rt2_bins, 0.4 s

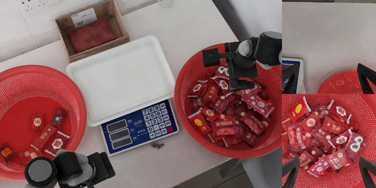R 400 -286 181, 4 13 -99, 91 -41 -2, 89. L 312 190 130, 1 2 -100, -2 100 2, 89. Camera 48 159 1181, 37 -17 -91, -42 -91 0

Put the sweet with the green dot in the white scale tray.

0 133 115 102 147 128 62 2 128 128 128 128 128 128 3
